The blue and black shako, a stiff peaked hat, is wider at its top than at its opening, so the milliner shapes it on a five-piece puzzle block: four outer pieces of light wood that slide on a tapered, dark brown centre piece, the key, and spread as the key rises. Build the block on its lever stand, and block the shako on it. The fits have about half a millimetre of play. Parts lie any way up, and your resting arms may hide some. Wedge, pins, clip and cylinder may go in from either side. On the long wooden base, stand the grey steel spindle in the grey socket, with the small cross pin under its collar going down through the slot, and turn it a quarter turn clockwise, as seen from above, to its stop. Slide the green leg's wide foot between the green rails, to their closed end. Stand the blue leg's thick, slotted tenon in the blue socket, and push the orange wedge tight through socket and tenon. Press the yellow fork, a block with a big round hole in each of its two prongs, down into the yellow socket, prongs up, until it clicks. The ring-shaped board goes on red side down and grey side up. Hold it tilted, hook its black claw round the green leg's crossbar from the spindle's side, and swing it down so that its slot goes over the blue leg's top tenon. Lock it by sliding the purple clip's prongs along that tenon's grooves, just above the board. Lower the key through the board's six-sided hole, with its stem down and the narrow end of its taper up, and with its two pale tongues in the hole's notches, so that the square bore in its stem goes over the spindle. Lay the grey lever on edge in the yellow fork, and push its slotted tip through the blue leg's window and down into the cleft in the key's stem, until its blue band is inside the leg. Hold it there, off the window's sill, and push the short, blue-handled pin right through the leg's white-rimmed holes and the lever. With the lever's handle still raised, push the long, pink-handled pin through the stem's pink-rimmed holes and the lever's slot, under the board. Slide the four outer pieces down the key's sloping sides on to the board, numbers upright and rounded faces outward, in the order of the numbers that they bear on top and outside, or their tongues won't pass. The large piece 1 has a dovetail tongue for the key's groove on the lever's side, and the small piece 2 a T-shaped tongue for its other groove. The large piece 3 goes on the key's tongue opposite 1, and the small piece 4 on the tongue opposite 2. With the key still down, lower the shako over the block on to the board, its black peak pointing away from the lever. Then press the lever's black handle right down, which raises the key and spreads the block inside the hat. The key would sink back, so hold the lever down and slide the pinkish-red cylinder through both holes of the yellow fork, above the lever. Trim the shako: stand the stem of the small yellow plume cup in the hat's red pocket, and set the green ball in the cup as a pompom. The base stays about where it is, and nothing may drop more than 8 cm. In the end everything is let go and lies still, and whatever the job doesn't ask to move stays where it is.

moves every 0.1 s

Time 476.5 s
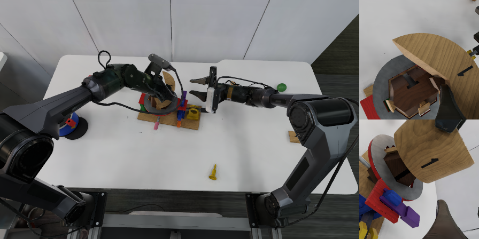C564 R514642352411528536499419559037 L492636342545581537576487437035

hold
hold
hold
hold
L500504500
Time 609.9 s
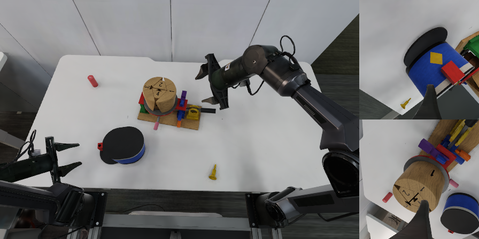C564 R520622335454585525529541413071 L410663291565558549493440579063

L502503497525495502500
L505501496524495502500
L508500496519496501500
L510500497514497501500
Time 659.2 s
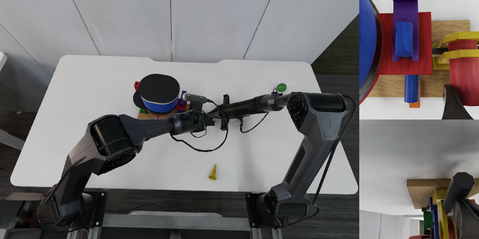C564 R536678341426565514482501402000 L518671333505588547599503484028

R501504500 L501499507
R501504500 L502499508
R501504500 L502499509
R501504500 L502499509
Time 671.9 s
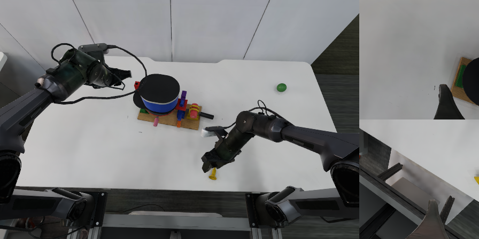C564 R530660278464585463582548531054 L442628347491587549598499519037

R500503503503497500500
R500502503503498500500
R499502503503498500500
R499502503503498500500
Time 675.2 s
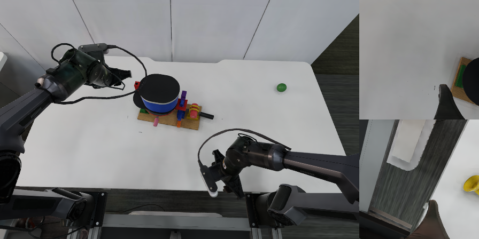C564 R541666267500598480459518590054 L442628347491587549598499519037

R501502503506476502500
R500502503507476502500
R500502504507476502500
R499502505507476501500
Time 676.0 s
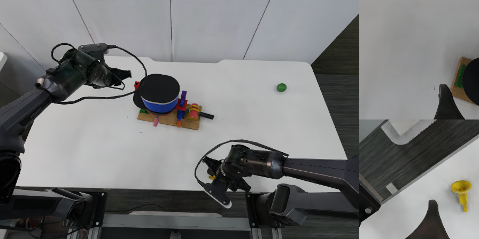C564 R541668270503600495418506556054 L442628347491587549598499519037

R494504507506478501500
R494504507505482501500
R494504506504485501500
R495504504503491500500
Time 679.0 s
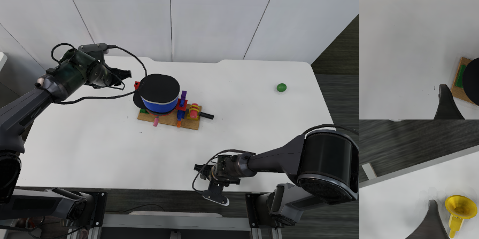C564 R538686274503600504405501531054 L442628347491587549598499519037

R500507501
R500507501
R500506501
R501503501
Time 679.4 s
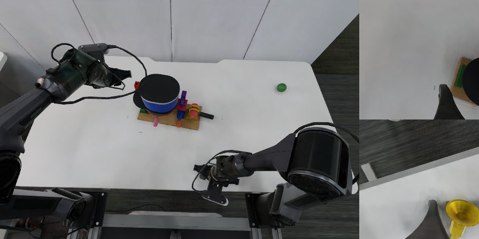C564 R537688274503600504405501531054 L442628347491587549598499519037

hold
R501500501500501500460
R501500501500501500460
R501500501500501500460
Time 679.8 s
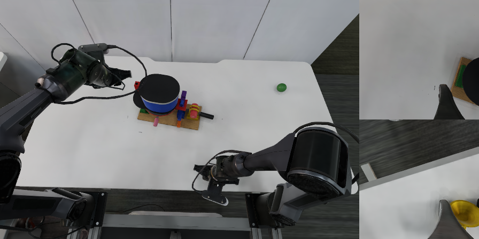C564 R537688275502600504405501531032 L442628347491587549598499519037

R501500501500501500469
R500500501500501500469
R500500500500501500469
hold
hold
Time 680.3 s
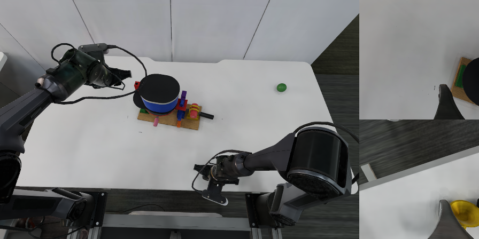C564 R537688275502600504405501532032 L442628347491587549598499519037

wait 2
R501494500 L500504498498497497500
R500488500 L500508496496494494500
R498476500 L499513495494489490500
R497466501501500502490 L499515494493485488500
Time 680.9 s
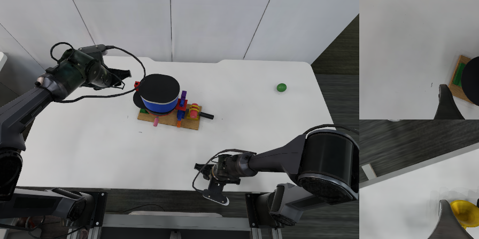C564 R538684275502600504406501533032 L442630347494589546597494525037

R486464508504505507490 L499517493492482486500
R476466514507509512490 L499516492492481485500
R468469519508513516490 L499516492492481485500
R465470522508515517490 L500515492492481485500
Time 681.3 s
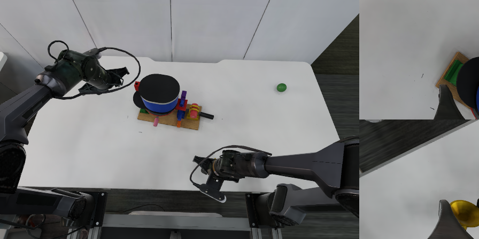C564 R532675279492599511410488543032 L442634346500592539587481545037

R473478516506510513490 L500512493493487490500
R472478518506510513490 L500512493493486490500
R468475521506512516490 L500513492492485489500
R472478517505509513490 L500511493493488491500
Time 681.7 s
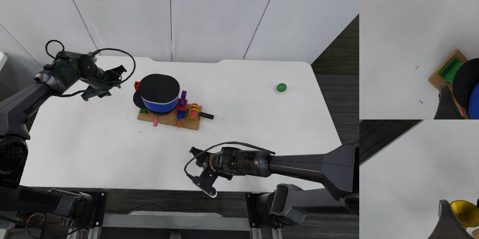C564 R525670284483597518419476553032 L442637345505594535577474559037

R470476518505510515490 L501511493493487490500
R468473520505511517490 L501511493492485489500
R472476517504509514490 L501510493493488491500
R470473519503510516490 L501510492492487490500
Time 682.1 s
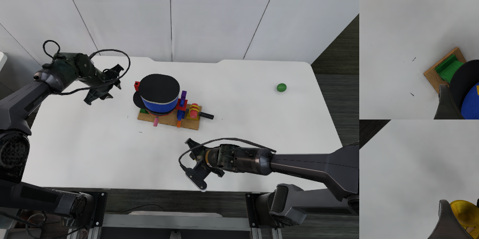C564 R518665289473593523429464561032 L442640345511595531565470570037

R468471521503512517490 L502510492492485489500
R472474518503510515490 L502509493493488491500
R470472519502510516490 L503509493493487490500
R469469521502511518490 L503510492492486489500
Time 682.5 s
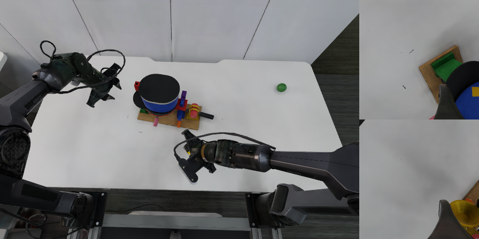C564 R511659294464589529443455568032 L442641344517594528551467579037

R473473517502509515490 L502509492492488491500
R472472518501509516490 L503510491492487490500
R470469520500510517490 L503510491491486489500
R474474517500508515490 L503509491492488491500
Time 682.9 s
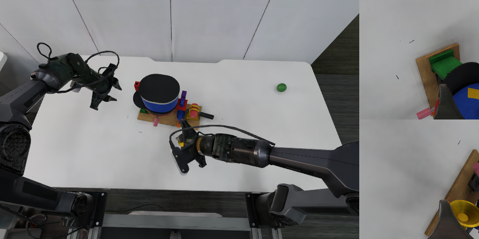C564 R504652299455583534458447574032 L443643344523594526535467588037

R472472518500509517490 L503508492492487490500
R470470519499510518490 L504508491491486488500
R474473516499508515490 L504508492492488490500
R473470518499508517490 L505508491491488490500
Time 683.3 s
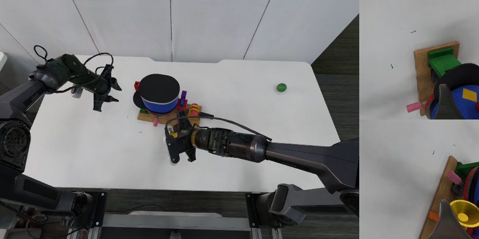C564 R496646304447576537475444579032 L443644344529592525519469593037

R471468520498509518490 L505507491491486488500
R475472517499507516490 L504506491492488490500
R474470518498507517490 L504506492492487489500
R472468520497508519490 L505506492491486488500
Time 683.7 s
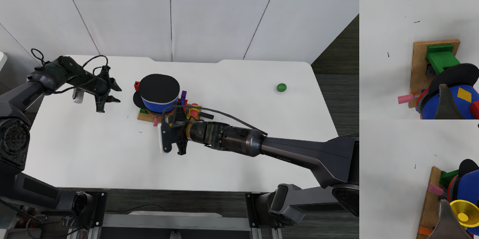C564 R490640310440569541491444582032 L444645343536590525502473596037

R476472517498506516490 L505506492492489490500
R474469518497506517490 L505506492491488489500
R473467521496507519490 L505505493491486488500
R477471517497506516490 L505505493492489490500
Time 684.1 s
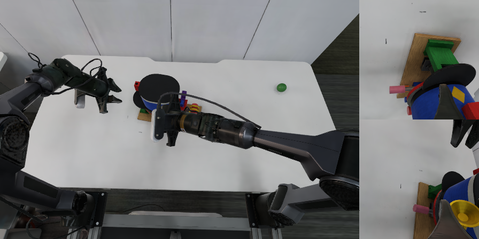C564 R483634316433561543506447585032 L444646343542587525485479597037

R476469519496506518490 L506504493491488489500
R474468522495507520490 L506504493491486487500
R479472518496506517490 L505504492492489490500
R479469520495506518490 L505504492491488489500
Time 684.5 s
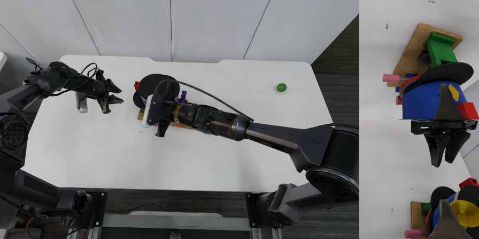C564 R476629322428553545521454586032 L445647343547584526470487595037

R477465523494506520490 L505503494491487488500
R480468520495504517490 L504503494492489489500
R479469523495504518490 L505502494492488488500
R477471526494504520490 L505502494491486486500
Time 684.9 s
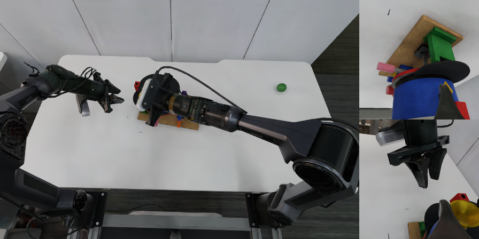C564 R471623330424544547534466588032 L445647343552580529457496590037

R481476520496503516490 L505502494492489489500
R481478524495503517490 L504502494492488488500
R480478530493504519490 L504501495491487487500
R483479524494503516490 L504501495492489489500
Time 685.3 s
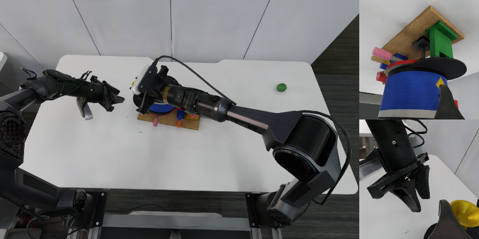C564 R465621339420536548544480588032 L445647343557576532444506583037

R485485527494503515490 L504500496492488488500
R486489529495503514490 L504501495492487488500
R487490525496503513490 L503501495493489489500
R490494523497503510490 L502500496493489489500
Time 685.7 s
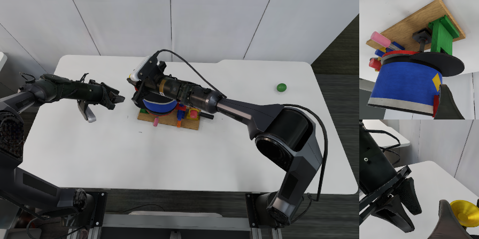C564 R461623347419531550550491586032 L445647343560572536435517574037

R492495520498502508490 L501499498493488489500
R493495518498502508490 L501499498493488489500
R495492511500501507490 L503500497494492491500
R496491508501500505490 L502500498494491490500
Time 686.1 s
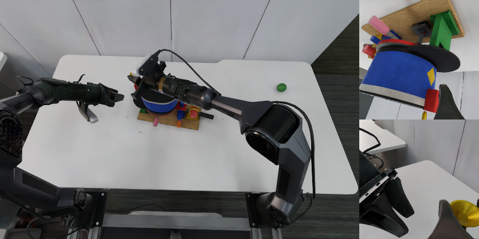C564 R461626353420530551553497585032 L444646344561568540429526565037

R496491507502500504490 L501500498494489489500
R496491506502500504490 L500500498493489489500
R496491504502500503490 L499500499493488488500
R497491503502500503490 L498500500492486487500
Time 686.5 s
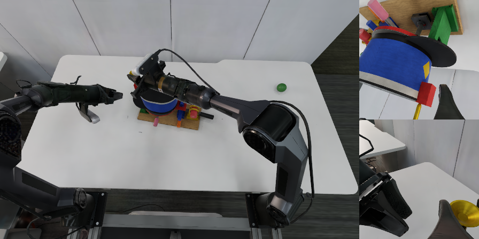C564 R460627354419529551553498585032 L442646345562564545424536554037

R498490502 L498500499493487487500
R498491502 L499500499493488488500
R498491501 L499500499495491490500
R498490501 L500500499495493492500
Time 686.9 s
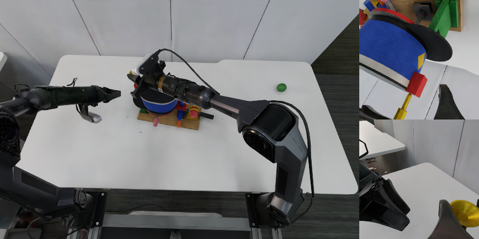C564 R460627354419528551553498585032 L441646346562560550422545543037

R498491501 L502500498496496494500
R498492500 L503501496497498495500
R498493500 L504501496498499496500
R499495500 L504502495498500497500
